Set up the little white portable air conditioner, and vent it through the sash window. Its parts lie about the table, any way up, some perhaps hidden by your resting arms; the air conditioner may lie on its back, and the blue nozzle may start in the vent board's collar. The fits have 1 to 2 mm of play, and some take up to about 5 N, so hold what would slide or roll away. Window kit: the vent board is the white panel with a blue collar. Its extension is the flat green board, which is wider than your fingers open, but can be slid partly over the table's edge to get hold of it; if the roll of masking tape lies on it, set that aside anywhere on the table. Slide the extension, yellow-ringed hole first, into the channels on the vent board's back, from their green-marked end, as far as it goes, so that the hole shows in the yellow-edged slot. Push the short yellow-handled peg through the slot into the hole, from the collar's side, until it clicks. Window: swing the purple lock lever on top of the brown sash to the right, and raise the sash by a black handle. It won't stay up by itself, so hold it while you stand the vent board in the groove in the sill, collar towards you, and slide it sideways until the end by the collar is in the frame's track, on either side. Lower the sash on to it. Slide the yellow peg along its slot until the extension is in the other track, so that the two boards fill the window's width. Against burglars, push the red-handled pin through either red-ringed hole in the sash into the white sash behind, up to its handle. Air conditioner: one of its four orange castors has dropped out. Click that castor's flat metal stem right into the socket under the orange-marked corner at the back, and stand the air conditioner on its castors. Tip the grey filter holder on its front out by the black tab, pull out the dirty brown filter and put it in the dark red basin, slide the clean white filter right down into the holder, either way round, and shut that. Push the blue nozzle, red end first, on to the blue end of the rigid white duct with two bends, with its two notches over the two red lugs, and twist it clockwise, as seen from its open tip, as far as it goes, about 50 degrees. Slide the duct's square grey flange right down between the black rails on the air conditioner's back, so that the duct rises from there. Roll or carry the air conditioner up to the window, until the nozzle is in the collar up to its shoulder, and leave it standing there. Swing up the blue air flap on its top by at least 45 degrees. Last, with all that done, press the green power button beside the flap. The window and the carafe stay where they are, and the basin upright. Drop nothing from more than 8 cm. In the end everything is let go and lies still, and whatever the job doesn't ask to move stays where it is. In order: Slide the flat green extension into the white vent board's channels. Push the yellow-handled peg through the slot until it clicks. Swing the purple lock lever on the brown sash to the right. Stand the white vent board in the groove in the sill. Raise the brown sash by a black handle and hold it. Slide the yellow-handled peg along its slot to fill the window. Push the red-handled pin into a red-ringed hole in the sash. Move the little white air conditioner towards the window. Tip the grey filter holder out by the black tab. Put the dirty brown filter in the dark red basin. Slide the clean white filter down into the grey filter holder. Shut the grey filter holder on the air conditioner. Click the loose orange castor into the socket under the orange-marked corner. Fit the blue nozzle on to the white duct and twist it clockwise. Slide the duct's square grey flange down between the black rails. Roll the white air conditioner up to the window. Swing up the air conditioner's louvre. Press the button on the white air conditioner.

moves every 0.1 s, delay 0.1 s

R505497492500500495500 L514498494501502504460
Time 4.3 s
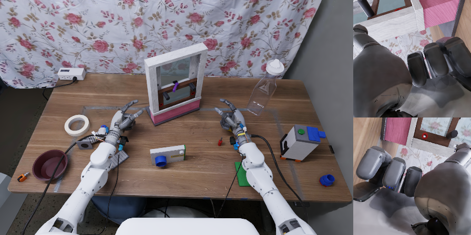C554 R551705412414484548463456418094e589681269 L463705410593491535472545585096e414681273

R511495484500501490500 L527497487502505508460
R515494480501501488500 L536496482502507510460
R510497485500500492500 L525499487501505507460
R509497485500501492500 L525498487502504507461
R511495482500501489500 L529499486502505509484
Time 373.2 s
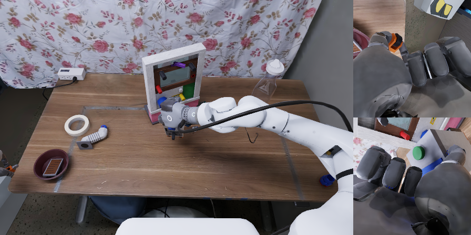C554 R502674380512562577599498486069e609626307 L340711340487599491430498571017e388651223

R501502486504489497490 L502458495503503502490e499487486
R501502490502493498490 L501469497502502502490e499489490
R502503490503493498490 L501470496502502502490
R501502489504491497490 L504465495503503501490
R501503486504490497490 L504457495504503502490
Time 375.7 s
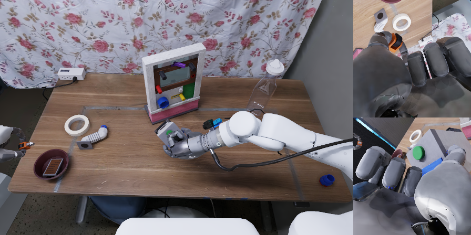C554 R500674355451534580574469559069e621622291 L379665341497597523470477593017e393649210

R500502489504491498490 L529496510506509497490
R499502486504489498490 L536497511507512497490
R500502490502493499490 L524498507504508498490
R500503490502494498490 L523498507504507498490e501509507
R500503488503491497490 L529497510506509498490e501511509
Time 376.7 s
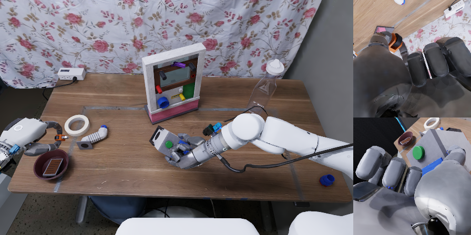C554 R500674346431528566551454573069e622621289 L407664349515592536496464593017e393654216

R500506492501494498490 L522499509504507497490
R499508491502493499490 L521505509503506497490
R499511489504490498490 L525510513503508495490
R499515486503489498490 L531514514503510494490
R499510490501494499490 L528518515502509494490
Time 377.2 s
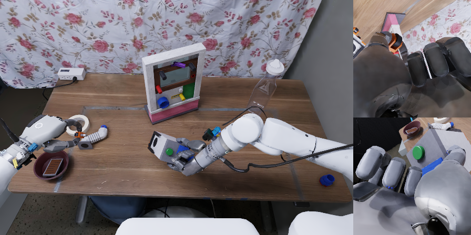C554 R500677342422527556536446576069e622622289 L420668354527588538507459591017e392657223

R499505495 L527520515501508493490
R500502498 L526522516501508493490
R500502498 L517513511501505496490
R500502498e500492502 L517513512501505495490
R500502498e500491502 L522515514502507494490
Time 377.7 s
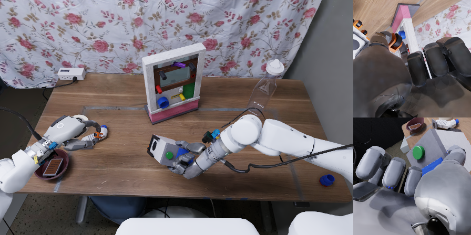C554 R499679340420527554534446577069e622623289 L432678360540584535513456589017e391661233

L526522516501508493490
L517513512501506495490
L517513512501505495490
L520515515502506494490
L526521516501508493490
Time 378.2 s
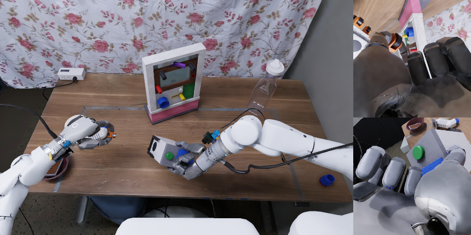C554 R499679340420527554534446577069e622621289 L442687365552579531519454587017e392665245

Re500492503 L517512513501506495490
Re500491503 L517511514501505495490
L521514516502506494490
R500500502 L526520518501508493490
L517509514501505495490
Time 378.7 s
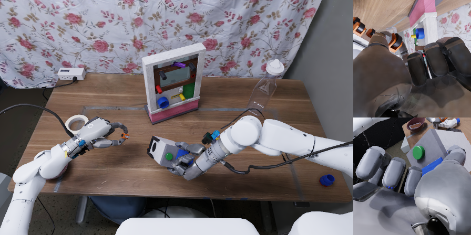C554 R499679339420527554533446577069e622619290 L452698370563574525525451584017e397670260

L516507516502504495490
L520513516502506493490
L525518518501507492490e516495555
Re499492502 L517507517502505494490e508490543
Re500491502 L513505514501504496490
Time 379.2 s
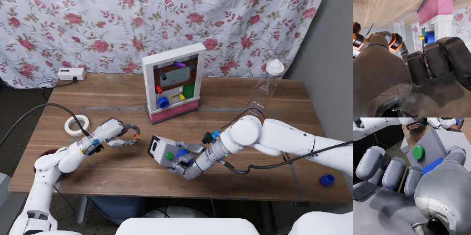C554 R499679340420527554534446577069e622619290 L463707376572567519528448580017e404672280

L512506512501504496490
L513505512501504496490
L510500512501503496490
L507498511501502497490e508485529
L506500509e507486524
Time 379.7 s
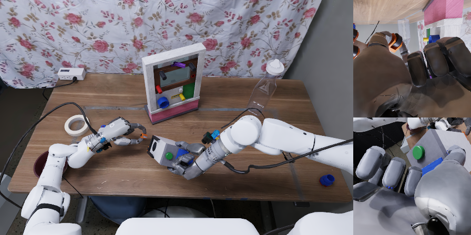C554 R499679340420527554534446577069e622617290 L468711379577562514530445578017e410667296

L505504506501502500490
Re500491502 L505504504
Re499491502 L506501507501501498490
L506499506500499499490
L503498504
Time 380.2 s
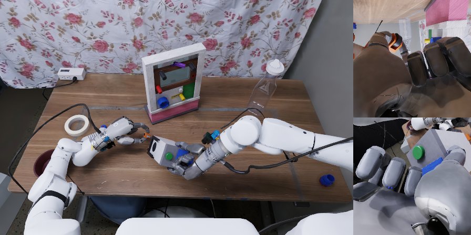C554 R499679340420527554534446577069e622615291 L471714381578562513531445578017e414663304

L500497504
L499496504
L499496503
L500496503
L500496503
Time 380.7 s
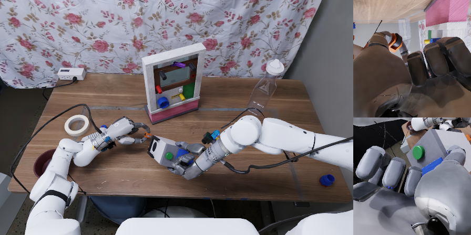C554 R499679340420527554534446577069e622615291 L471714381578562513530446578017e415663304

L500497502
L500497502
hold
hold
hold
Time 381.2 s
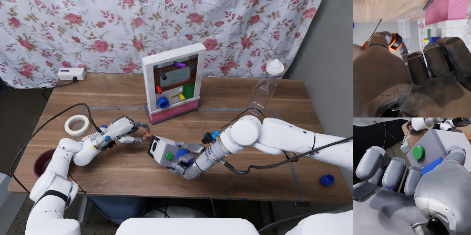C554 R499679340420527554534446577069e622614291 L471713382578561513530445578017e415664304

hold
L503497497500501498490
L507494493501501497490
L509492491501501495490
L508494489500502495490
L508494490500502496490
L510493491501501496490
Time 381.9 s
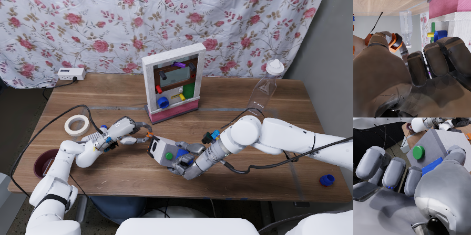C554 R499679340420527554534446577069e622614291 L475709379582556513528442577017e414666301

L509494490501501495490
L508495490500501495490e497504493
L506497494
L503505493
L501505496
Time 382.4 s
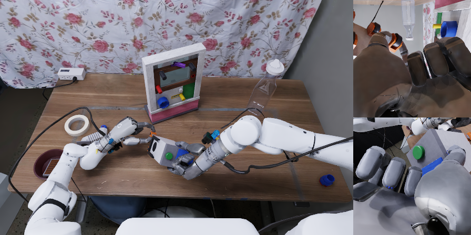C554 R499679340420527554534446577069e622614291 L478705376586550513524439576017e413668298

L499502499
L499502499
L499502499
L499502499
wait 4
L501499499
L501498497500501500490
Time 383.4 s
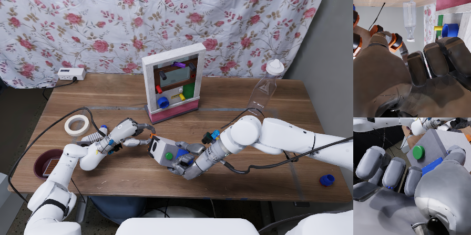C554 R499679340420527554534446577069e622614291 L478706376586550512525440576017e413668298

L501497496
L501496496500502499490
L501497497e499498502
hold
hold
